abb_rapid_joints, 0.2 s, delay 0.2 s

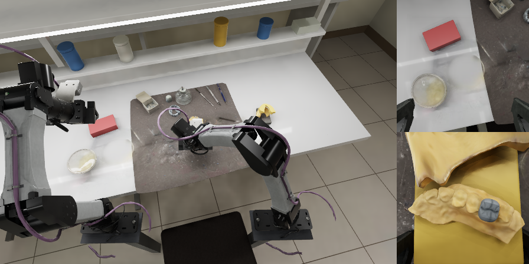R joints 51 120 76 -25 22 47, 334 -1 21, 50 1 -86, 0 -100 -1, 89. L joints 13 74 91 -79 6 11, 274 358 306, 47 0 -88, 2 -100 0, 90. Camera -150 -22 861, 54 1 -84, -1 -100 -2
T_ROB_R: MoveAbsJ [50.7,120.2,75.5,-24.8,22.5,46.6], vmax, fine, tool0;
T_ROB_R: g_MoveTo 89.2;
T_ROB_L: MoveAbsJ [13.4,74.3,91.4,-79.4,5.9,10.9], vmax, fine, tool0;
T_ROB_L: g_MoveTo 89.6;

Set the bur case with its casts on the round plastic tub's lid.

T_ROB_R: MoveAbsJ [53.7,114.6,74.5,-31.8,23.3,49.7], vmax, fine, tool0;
T_ROB_R: g_MoveTo 89.5;
T_ROB_L: MoveAbsJ [3.2,69.8,82.5,-73.3,0.9,1.6], vmax, fine, tool0;
